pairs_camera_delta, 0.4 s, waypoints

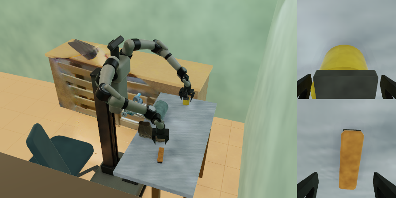R 74 275 1646, 0 84 54, 100 3 -5, 59. L 309 5 2144, -2 86 51, -94 -19 27, 76. Camera 1250, 0 -83 -56

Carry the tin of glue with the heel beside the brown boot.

R: position x=+6 y=+30 z=+14 rotation rx=+1.3 ry=+2.8 rz=+2.6 grip=-1 | L: position x=+0 y=+5 z=-3 rotation rx=+3.7 ry=+1.4 rz=-1.4 grip=-31
